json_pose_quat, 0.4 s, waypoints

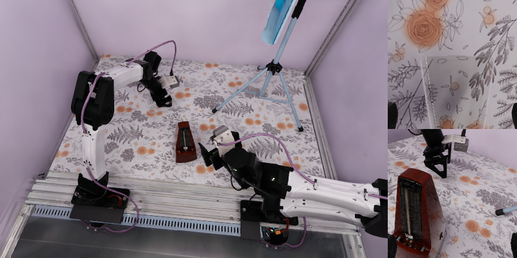R 172 -79 214, 80 52 -31, 58 -80 15, 84. L 453 134 64, 23 -35 -91, -87 -50 -3, 89. Camera -182 -34 840, 53 3 -85, 9 -100 2
{"right": {"position": [0.172, -0.079, 0.214], "rotation": [0.122, -0.754, -0.290, -0.576], "gripper": 0.084}, "left": {"position": [0.453, 0.134, 0.064], "rotation": [0.095, 0.844, -0.492, 0.189], "gripper": 0.089}}

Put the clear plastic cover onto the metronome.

{"right": {"gripper": 0.085}, "left": {"position": [0.454, 0.132, 0.022], "rotation": [0.095, 0.851, -0.489, 0.165], "gripper": 0.090}}
